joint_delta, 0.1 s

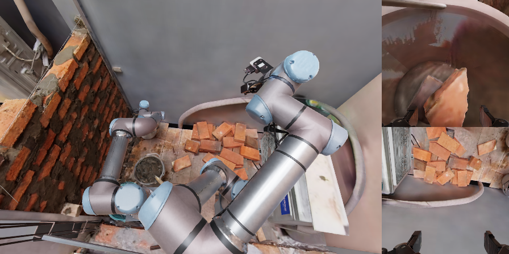R joints 45 -127 110 -94 -70 -41, 372 -292 1044, 50 -1 -87, -1 100 -1, 88. L joints 90 12 35 -131 -77 5, 753 426 131, -10 21 -97, 9 97 20, 88. Camera -108 -19 1615, 49 0 -87, -2 -100 -1

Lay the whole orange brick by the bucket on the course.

R500500500500500500501 L500462544490500500500
